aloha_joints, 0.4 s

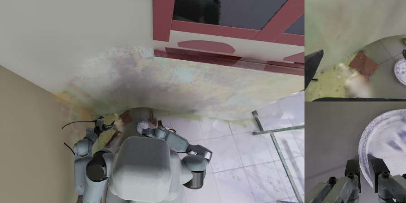R joints -50 63 -39 86 -2 -27 -28, 233 78 30, 3 55 -84, 100 -6 -1, 13. L joints 117 -76 -72 -135 -19 33 38, 287 336 358, 76 -21 -61, -25 -97 2, 101. Camera 71 -17 1433, 34 2 -94, 8 -100 1
[2.050, -1.330, -1.263, -2.358, -0.340, 0.579, 0.667, 1.00, -0.870, 1.108, -0.678, 1.494, -0.030, -0.475, -0.487, 0.13]

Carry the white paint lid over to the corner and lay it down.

[2.050, -1.330, -1.263, -2.358, -0.340, 0.579, 0.667, 1.00, -0.873, 1.120, -0.683, 1.458, -0.034, -0.452, -0.480, 0.00]
